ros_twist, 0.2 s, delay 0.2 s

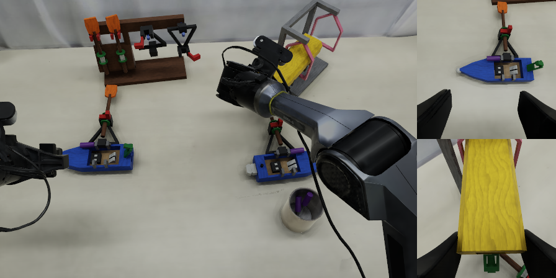R 487 -154 117, 55 -45 -70, -64 -76 -1, 58. L 271 289 198, 59 -3 -80, -2 -100 2, 69. Camera -12 7 713, 52 -2 -85, -2 -100 2

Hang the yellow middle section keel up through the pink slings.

right_twist: {linear: {x: 0.039, y: -0.024, z: -0.001}, angular: {x: 0.00, y: 0.00, z: 0.00}}
right_gripper: {position: 0.046}
left_twist: {linear: {x: 0.000, y: 0.002, z: 0.000}, angular: {x: 0.00, y: 0.00, z: -0.02}}
left_gripper: {position: 0.071}
